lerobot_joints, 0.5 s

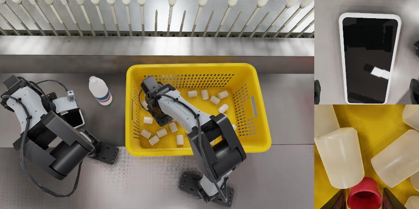R joints 51 110 70 -51 0 85, 210 23 25, -1 -1 -100, -57 -82 2, 39. L joints 67 71 42 -61 0 111, 70 395 75, 1 -1 -100, -70 -71 0, 98. Camera -1 -7 830, 31 7 -95, 32 -95 3
{"right_j1.pos": 50.7, "right_j2.pos": 110.4, "right_j3.pos": 69.9, "right_j4.pos": -50.5, "right_j5.pos": -0.3, "right_j6.pos": 85.5, "right_grip.pos": 39, "left_j1.pos": 66.5, "left_j2.pos": 70.7, "left_j3.pos": 41.8, "left_j4.pos": -61.4, "left_j5.pos": 0.3, "left_j6.pos": 111.1, "left_grip.pos": 100}

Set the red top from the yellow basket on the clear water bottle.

{"right_j1.pos": 50.7, "right_j2.pos": 110.4, "right_j3.pos": 69.8, "right_j4.pos": -50.5, "right_j5.pos": -0.3, "right_j6.pos": 85.5, "right_grip.pos": 19, "left_j1.pos": 66.5, "left_j2.pos": 70.7, "left_j3.pos": 41.8, "left_j4.pos": -61.4, "left_j5.pos": 0.3, "left_j6.pos": 111.1, "left_grip.pos": 100}
